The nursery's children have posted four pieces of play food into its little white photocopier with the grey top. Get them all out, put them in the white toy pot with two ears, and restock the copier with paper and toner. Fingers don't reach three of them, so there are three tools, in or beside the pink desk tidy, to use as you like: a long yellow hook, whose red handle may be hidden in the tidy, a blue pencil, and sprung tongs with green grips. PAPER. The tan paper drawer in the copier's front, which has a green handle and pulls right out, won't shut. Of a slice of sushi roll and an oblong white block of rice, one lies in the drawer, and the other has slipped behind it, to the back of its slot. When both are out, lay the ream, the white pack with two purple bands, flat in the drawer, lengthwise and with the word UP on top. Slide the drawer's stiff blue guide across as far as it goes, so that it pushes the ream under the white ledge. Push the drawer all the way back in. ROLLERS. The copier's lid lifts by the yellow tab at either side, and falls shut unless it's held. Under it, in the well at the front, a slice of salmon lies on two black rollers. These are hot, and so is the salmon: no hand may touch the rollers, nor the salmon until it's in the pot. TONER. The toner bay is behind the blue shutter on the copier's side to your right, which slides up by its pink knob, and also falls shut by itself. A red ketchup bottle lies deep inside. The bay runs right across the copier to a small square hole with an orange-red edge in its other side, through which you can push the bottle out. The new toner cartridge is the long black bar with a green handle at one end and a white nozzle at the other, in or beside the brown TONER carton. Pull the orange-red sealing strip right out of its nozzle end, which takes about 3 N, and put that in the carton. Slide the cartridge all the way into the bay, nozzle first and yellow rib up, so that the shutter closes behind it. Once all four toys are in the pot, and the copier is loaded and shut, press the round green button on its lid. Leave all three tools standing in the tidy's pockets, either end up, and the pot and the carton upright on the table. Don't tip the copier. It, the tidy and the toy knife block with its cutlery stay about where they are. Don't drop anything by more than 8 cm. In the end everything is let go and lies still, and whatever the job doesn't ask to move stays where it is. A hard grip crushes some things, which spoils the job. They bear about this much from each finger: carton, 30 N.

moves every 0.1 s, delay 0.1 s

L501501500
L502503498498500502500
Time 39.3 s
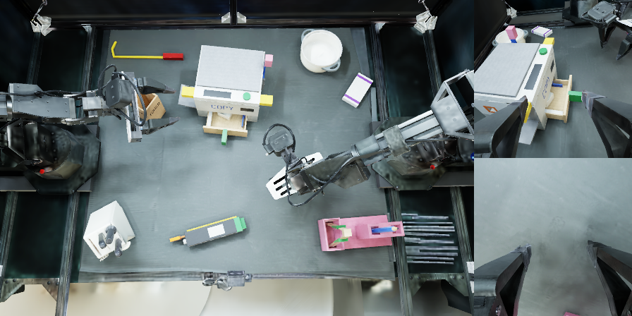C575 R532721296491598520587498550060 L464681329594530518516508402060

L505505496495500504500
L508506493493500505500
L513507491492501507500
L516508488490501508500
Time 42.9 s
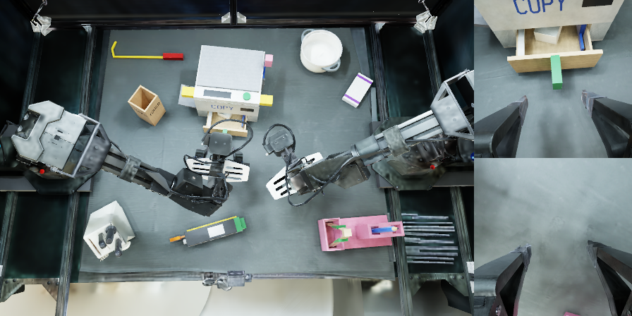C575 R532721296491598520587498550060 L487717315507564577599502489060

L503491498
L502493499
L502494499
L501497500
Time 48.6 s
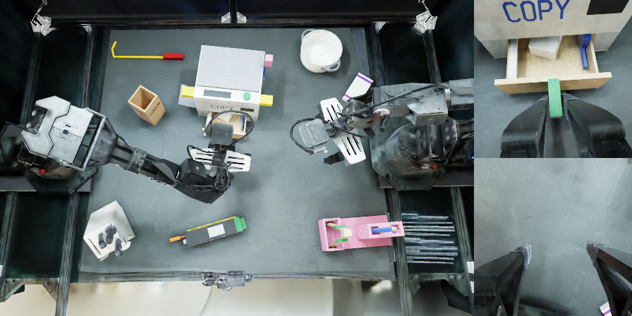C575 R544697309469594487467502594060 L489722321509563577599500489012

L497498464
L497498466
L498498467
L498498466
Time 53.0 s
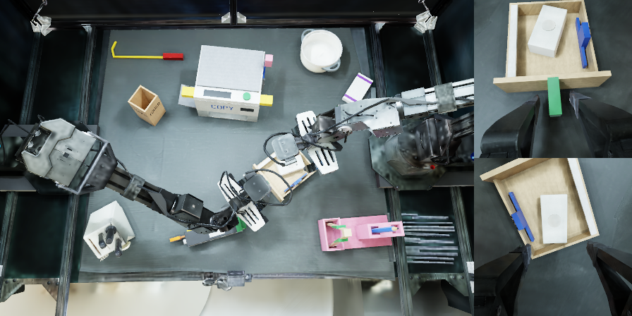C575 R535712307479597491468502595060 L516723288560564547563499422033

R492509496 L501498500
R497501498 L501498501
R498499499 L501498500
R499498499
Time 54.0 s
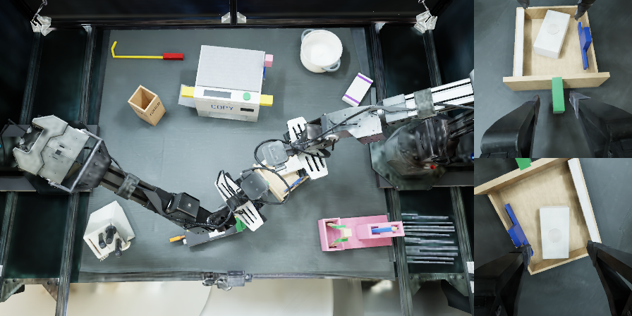C575 R532715306481598492468501595060 L514719288560564548564498423033

L480478501508509513500
L481478512510511517505
L482479516509510517505
L482483518509509517500
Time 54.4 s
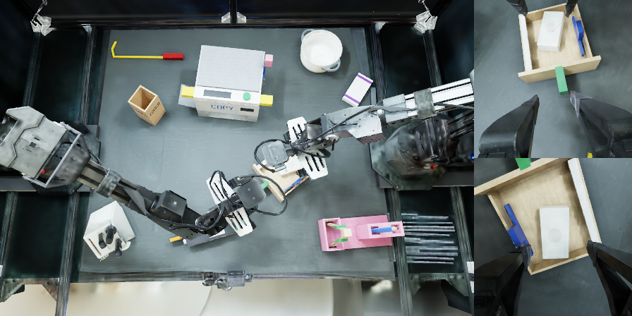C575 R532715306481598492468501595060 L507710286556568547552515416036

L482486518509509517500
L482492517509509517500
L482495517509510517500
L482500518509509518500
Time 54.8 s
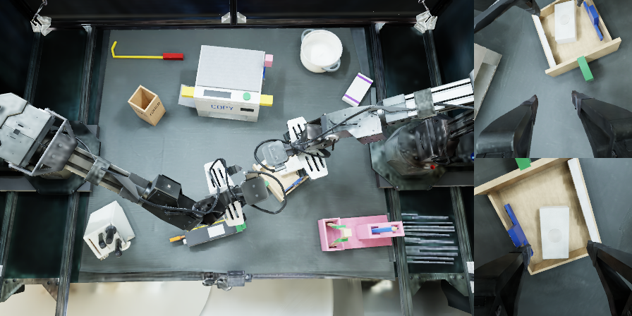C575 R532715306481598492468501595060 L502705292548573548535535413037

L482501517509510518500
L483503517509509517500
L483503517510510517500
L482503516510510517500
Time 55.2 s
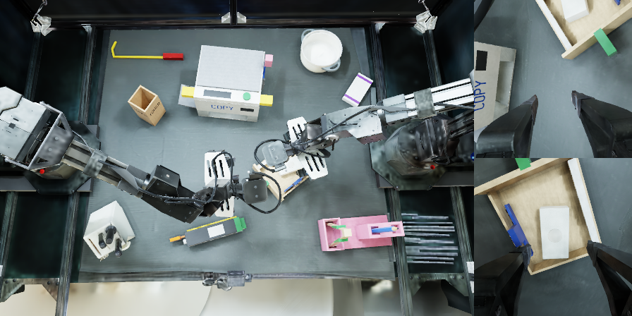C575 R532715306481598492468501595060 L496704298538577551513551415037

L483503517510510517500
L483503517510510517500
L483503517509510518500
L483503518509509518500
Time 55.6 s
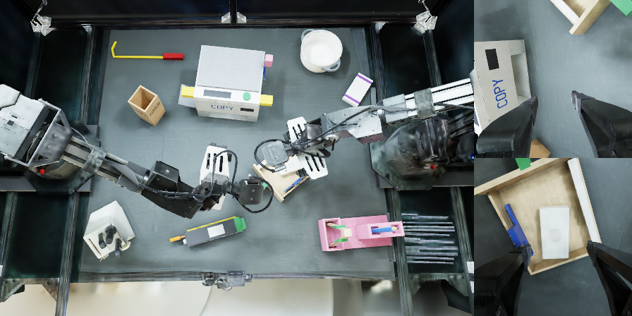C575 R532715306481598492468501595060 L490705304529578556488561422037

L483503517510509517500
L482503517510510517500
L482503517510510517500
L483505518510510517500
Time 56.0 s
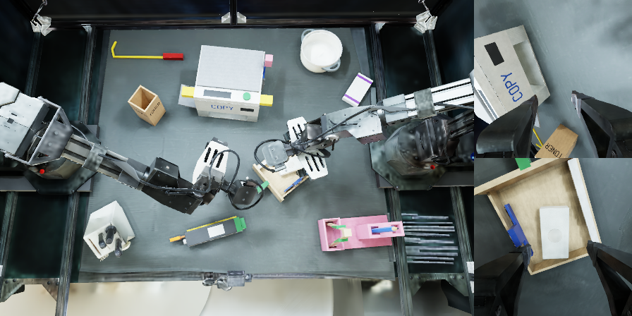C575 R532715306481598492468501595060 L484705310520576562464564432037

L483507519511510517500
L483511519511510517500
L483516518511510518500
L483521517510510517500
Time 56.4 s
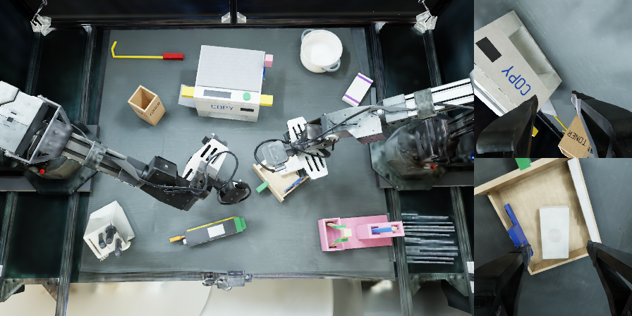C575 R532715306481598492468501595060 L479706316514572568443562446037

L484524516510508516500
L486523513508507513500
L490517508505504509500
L492516507505503508500
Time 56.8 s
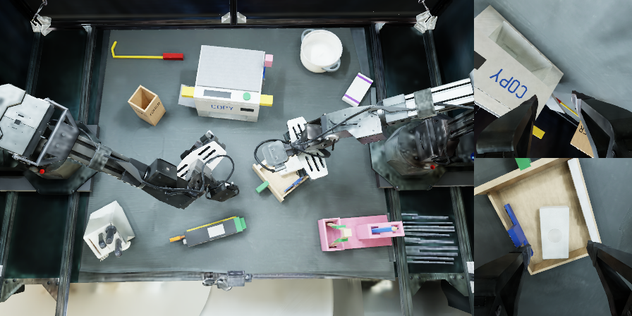C575 R532715306481598492468501595060 L475710320511568573428556458037

L492516507505503507500
L491515508505503507500
L491515506504503507500
L492514506503502506500
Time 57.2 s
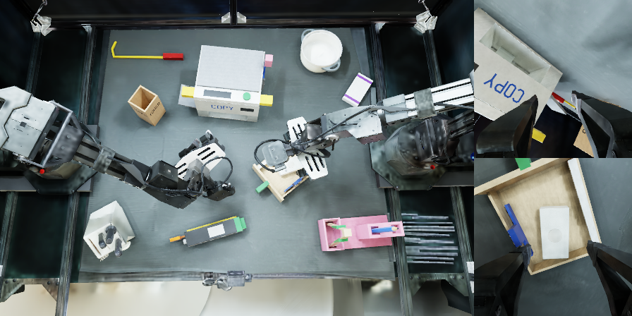C575 R532715306481598492468501595060 L474713322510565575424553464037

L492513506503501506500
L493513505503501506500
L492513506503501506500
L492512505503501506500
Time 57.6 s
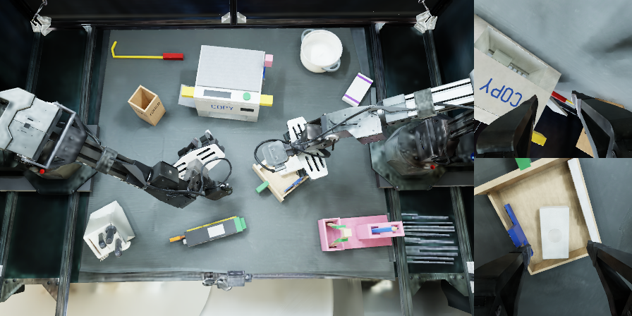C575 R532715306481598492468501595060 L473714323509564576420551467037

L493510505503501504500
L493510503502500503500
L494509502502500503500
L494509502
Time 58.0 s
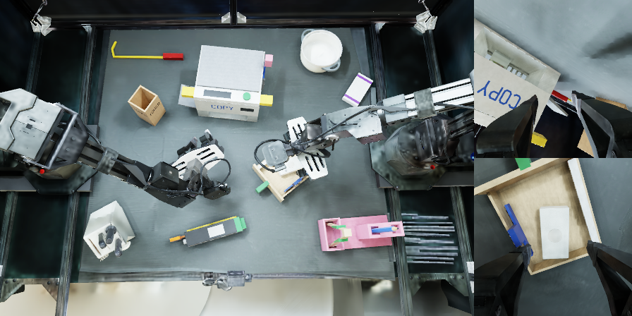C575 R532715306481598492468501595060 L472715324509563577419549469037

L494508502
L494508502
L495506501
L497503500
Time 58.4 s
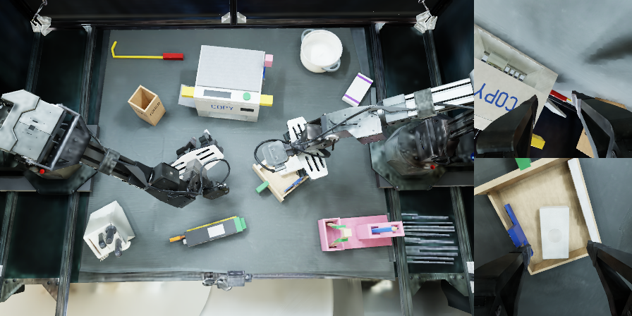C575 R532715306481598492468501595060 L471716324507563577418548469037

L499502500
hold
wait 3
R503505500500500499490 L500485500
R505510499500500499490 L499470500
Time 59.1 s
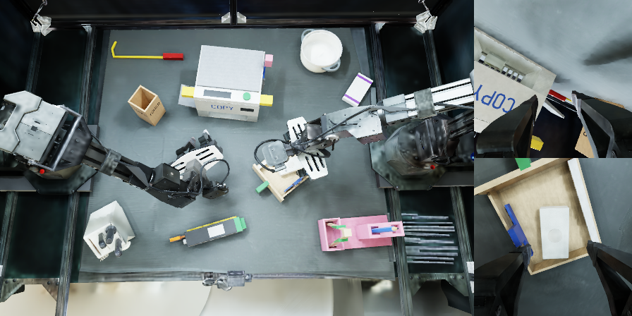C575 R532715306481598492468501595058 L471717324507562578418547469037

R507515498500500499494 L501457499
R508515499 L502467498
R508515499 L504465497498499497500
R507516499 L505460498498499498500
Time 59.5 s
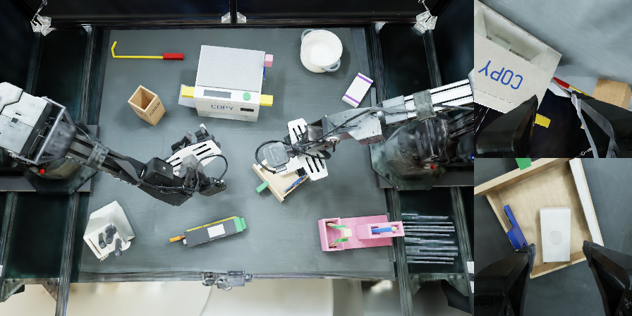C575 R532717305479598492468501595051 L469707325505562579417546469037

R507518499 L505453498498500497500
R506520500 L503453502497498497500
R506521500 L501453508495496497500
R506517500 L501465507496496497500
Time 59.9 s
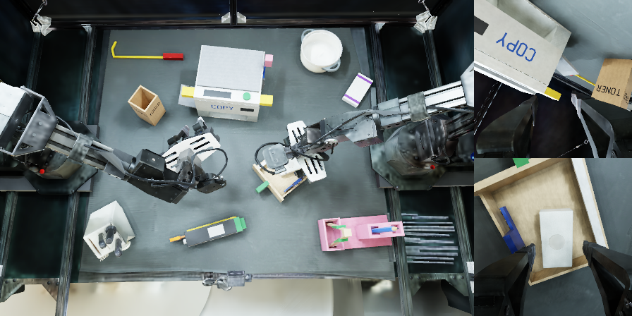C575 R532721305479598492469501595051 L469694325504563578417546468037

R507512500 L499470515494493496500
R507508500 L497474521492490497500
R507508500 L495478531489485496500
R506507500 L492484537488483495500
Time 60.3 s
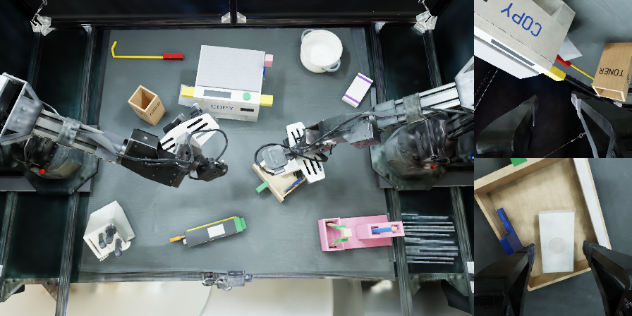C575 R532723305479597492469501595051 L467685330498568574421544457037

R507507500 L491490539487482495500
R505505500 L491491540487482495500
R503503500 L496492526491488496500
R501502500 L496492526491488496500
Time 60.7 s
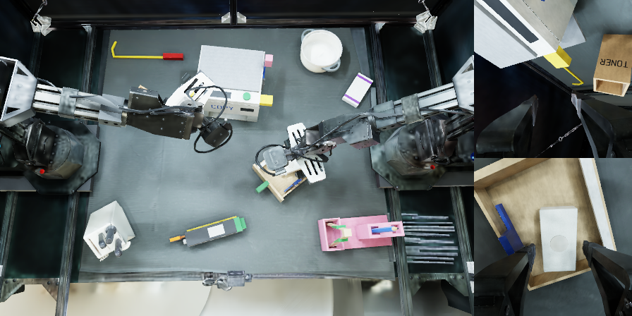C575 R533725305481598492469501595051 L462684344485577562434539436037

L496492528489487496500
L497492524492489496500
L495495529492487496500
L496495531490487496500
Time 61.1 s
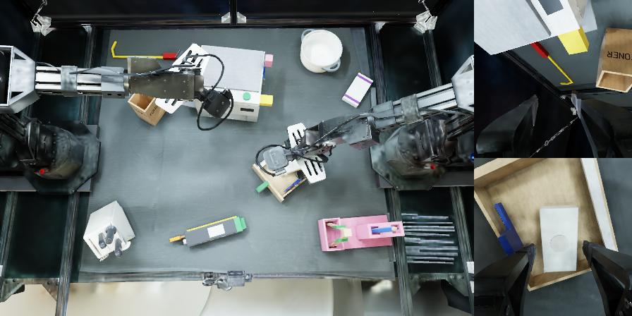C575 R533725305481598492469501595051 L459683352478583551446533423037

L498496524492490497500
L495496529491487497500
L496497531489486497500
L498496524492490497500
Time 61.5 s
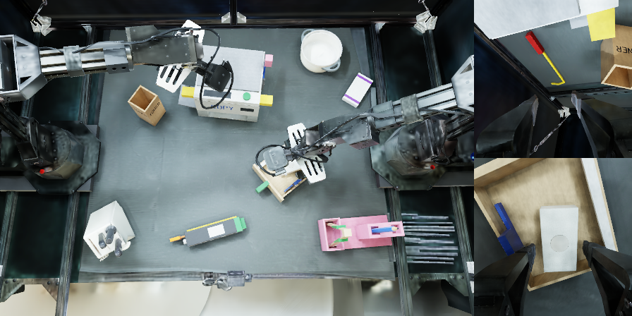C575 R533725305481598492469501595051 L456683361472588538459525412037

L496496530492488496500
L496496532490487496500
L498496525492490497500
L495496530492488497500
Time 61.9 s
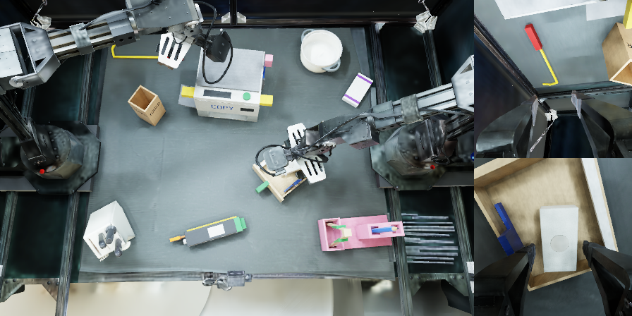C575 R533725305481598492469501595051 L453683371469592524474516405037

L496497532491486496500
L496504533490486496500
L494511534491486496500
L496521526494490496500
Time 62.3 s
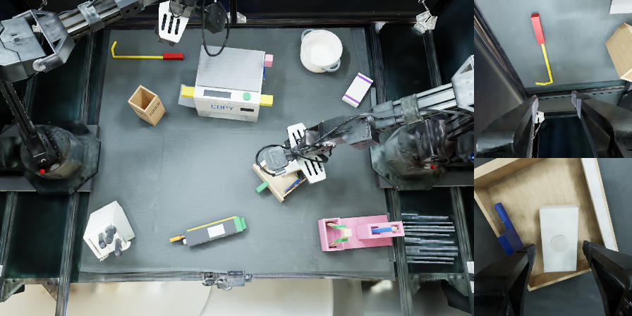C575 R533725305481598492469501595051 L449685380467594508491505401037

L500529518495493496500
L503522511497497496500
L503526506499499497500
L502532503
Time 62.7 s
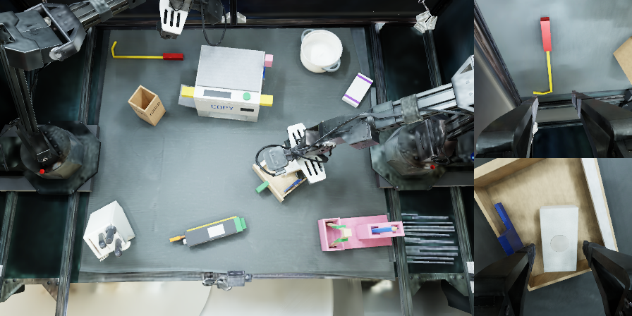C575 R533725305481598492469501595051 L448694386469595500499500400037

L502536502
L502525502
L502521502
L502518502
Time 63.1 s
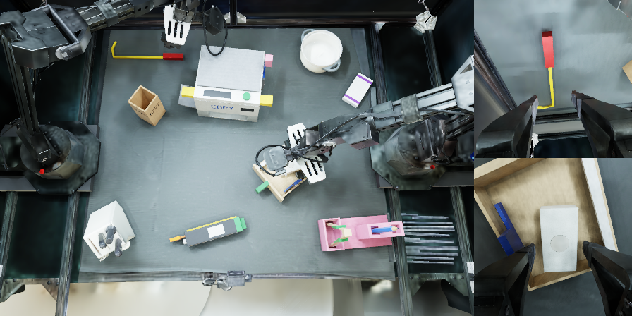C575 R533725305481598492469501595051 L448705386469595500498500400037

L502518502
L501516502
L501513502
L501509502
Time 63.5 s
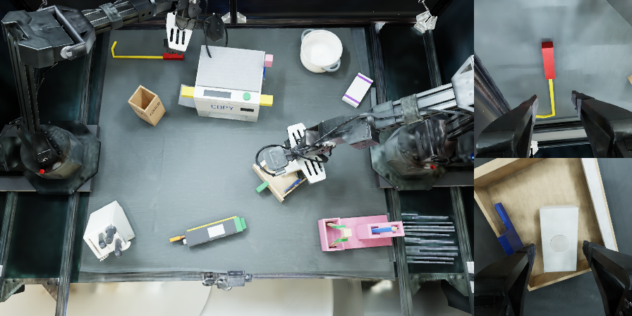C575 R533725305481598492468501595051 L448711386469595500498500400037

L501507502
L501506502
L501505502
L501504502
